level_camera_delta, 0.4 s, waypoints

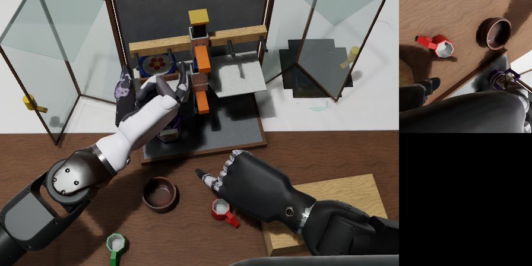R 42 751 298, -37 87 32, -85 -46 26, 77, tips -26 75 167, -27 169 168, -36 102 114, -47 103 106, -63 105 95. L -76 633 445, -15 -14 98, 98 9 16, 75, tips 14 90 156, 12 181 151, 27 113 100, 43 111 100, 65 111 101. Camera 858, 0 89 46, 100 0 0

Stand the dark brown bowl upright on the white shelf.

R456523490540500470505i500500500 L500500500500500500505t500500500i500499500m500500500
